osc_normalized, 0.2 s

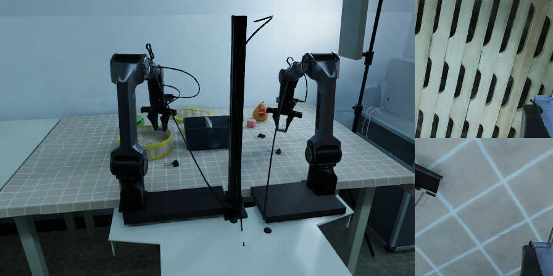R 341 -296 72, 1 2 -100, -54 -84 -2, 31. L 347 208 104, 5 -4 -100, -46 -89 1, 31. Camera -801 186 565, 90 -13 -41, -14 -99 0

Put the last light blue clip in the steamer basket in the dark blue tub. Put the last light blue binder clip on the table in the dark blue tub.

[0.015, 0.058, 0.059, 0.007, -0.008, -0.091, 0.58, 0.011, -0.036, 0.071, -0.025, -0.032, 0.059, 0.59]
